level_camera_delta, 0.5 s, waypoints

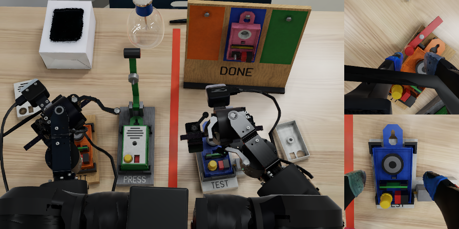R 97 938 379, -3 97 26, 99 0 13, 72. L -251 924 404, -28 91 32, 74 -1 68, 27. Camera 1012, 0 91 42, 100 0 0

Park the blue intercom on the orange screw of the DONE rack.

R498502500500499500501 L500500501499501500501
